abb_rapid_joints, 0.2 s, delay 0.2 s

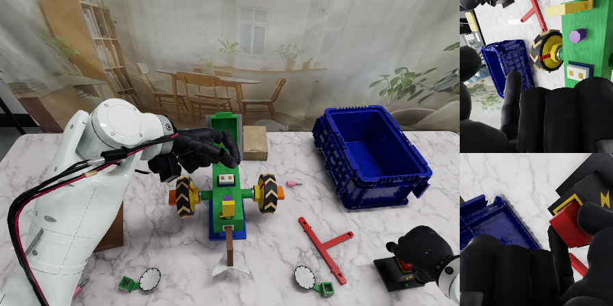R joints -130 -40 103 -107 -93 -13 1, 344 -425 70, 4 -18 -98, -99 -14 -2, 22, tips -14 -141 196, -3 -164 188, -30 -137 94, -13 -136 82, 2 -128 80. L joints 63 -78 -72 -99 33 30 -67, 456 -17 283, -45 -85 -27, 72 -16 -68, 38, tips -39 142 188, -27 181 184, -29 139 86, -18 136 76, 1 130 70. Camera 86 -10 715, 68 0 -73, -1 -100 0
T_ROB_R: MoveAbsJ [-129.7,-39.9,103.0,-107.1,-92.9,-13.4,0.9], vmax, fine, tool0;
T_ROB_R: g_MoveTo 21.7;
T_ROB_R: Set_thumb [-13.6,-141.0,195.8];
T_ROB_R: Set_index [-2.9,-163.7,187.8];
T_ROB_R: Set_middle [-29.6,-137.4,94.5];
T_ROB_R: Set_ring [-13.3,-136.4,82.4];
T_ROB_R: Set_little [1.9,-128.4,80.1];
T_ROB_L: MoveAbsJ [62.8,-77.9,-72.3,-99.2,32.8,30.3,-66.7], vmax, fine, tool0;
T_ROB_L: g_MoveTo 38.3;
T_ROB_L: Set_thumb [-39.0,142.4,188.5];
T_ROB_L: Set_index [-27.1,181.0,184.4];
T_ROB_L: Set_middle [-29.0,139.0,85.6];
T_ROB_L: Set_ring [-17.9,135.9,75.7];
T_ROB_L: Set_little [0.9,130.2,69.6];

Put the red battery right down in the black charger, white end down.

T_ROB_R: MoveAbsJ [-129.9,-40.1,102.9,-106.9,-92.9,-13.0,0.8], vmax, fine, tool0;
T_ROB_R: g_MoveTo 44.2;
T_ROB_R: Set_thumb [-16.6,-138.1,197.2];
T_ROB_R: Set_index [-10.5,-177.2,195.6];
T_ROB_L: g_MoveTo 42.1;
T_ROB_L: Set_thumb [-38.3,143.0,188.2];
T_ROB_L: Set_index [-26.5,180.2,184.1];
